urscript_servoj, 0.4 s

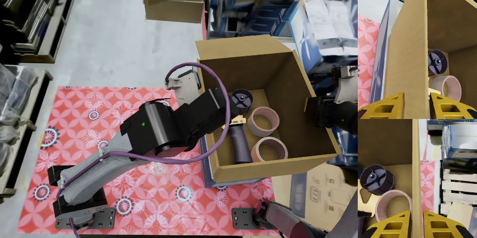R joints -21 72 108 -83 -22 -16, 262 -343 390, 72 13 -68, 10 -99 -8, 7. L joints -67 115 148 -80 -30 -74, 254 -76 378, 69 -35 -63, 10 -82 56, 19. Camera -7 2 850, 43 -2 -90, 0 -100 2
servoj([-0.3668, 1.2622, 1.8853, -1.4504, -0.3896, -0.2857]) # right
rq_move(236) # right
servoj([-1.1725, 2.0032, 2.5761, -1.3896, -0.5237, -1.2993]) # left
rq_move(203) # left

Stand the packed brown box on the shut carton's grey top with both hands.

servoj([-0.3620, 1.2578, 1.8783, -1.4604, -0.3876, -0.2761]) # right
rq_move(255) # right
servoj([-1.1717, 1.9905, 2.5531, -1.3603, -0.5258, -1.2914]) # left
rq_move(224) # left
